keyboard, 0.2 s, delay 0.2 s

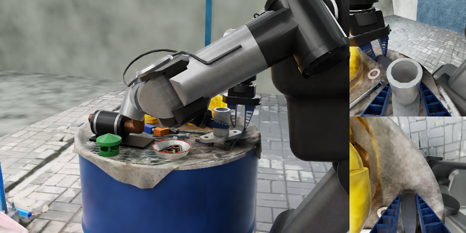R 217 420 1262, 0 100 0, 94 0 -34, 29. L 134 365 1117, 83 39 41, 44 1 -90, 47. Camera 430, 0 29 96, 100 0 0

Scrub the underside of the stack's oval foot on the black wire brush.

R> x19 L> d28 w13 x44
